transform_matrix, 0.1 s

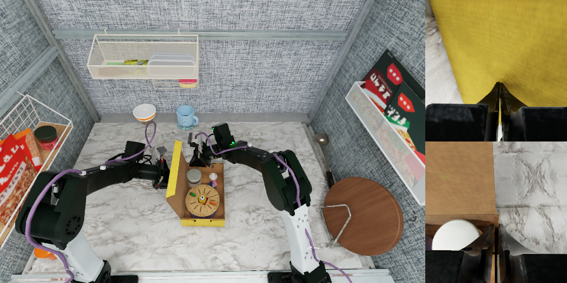R 428 55 79, 3 91 -41, 100 -4 0, 6. L 315 97 104, 15 -87 -46, -1 -47 88, 0. Camera -76 -17 806, 65 -2 -76, -2 -100 1
right matrix: 0.013 0.999 0.035 0.428 0.410 -0.037 0.911 0.055 0.912 0.002 -0.410 0.079; gripper: 0.006
left matrix: 0.989 -0.006 0.146 0.315 0.126 -0.470 -0.874 0.097 0.074 0.883 -0.464 0.104; gripper: 0.000

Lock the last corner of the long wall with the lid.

right matrix: 0.024 0.999 0.038 0.421 0.431 -0.045 0.901 0.054 0.902 -0.005 -0.431 0.082; gripper: 0.000
left matrix: 0.989 -0.006 0.146 0.315 0.127 -0.469 -0.874 0.097 0.074 0.883 -0.463 0.104
